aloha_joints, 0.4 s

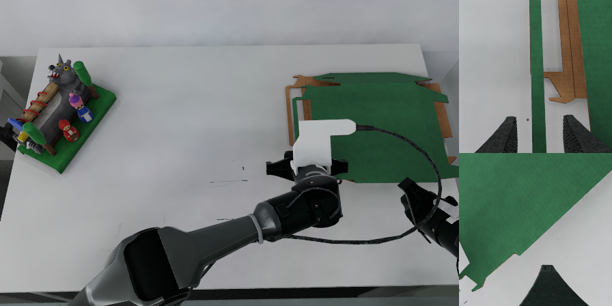R joints -15 50 -36 19 48 21, 226 -298 176, 64 11 -76, -53 -66 -53, 0. L joints -67 129 -114 41 63 -81, 335 -133 109, 64 -1 -77, 2 -100 3, 31. Camera 4 -3 850, 42 1 -91, 0 -100 -1
[-1.165, 2.244, -1.988, 0.716, 1.092, -1.417, 0.34, -0.266, 0.872, -0.637, 0.337, 0.840, 0.367, 0.00]

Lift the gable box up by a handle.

[-1.172, 2.251, -2.031, 0.764, 1.134, -1.403, 0.33, -0.266, 0.872, -0.637, 0.337, 0.840, 0.367, 0.00]
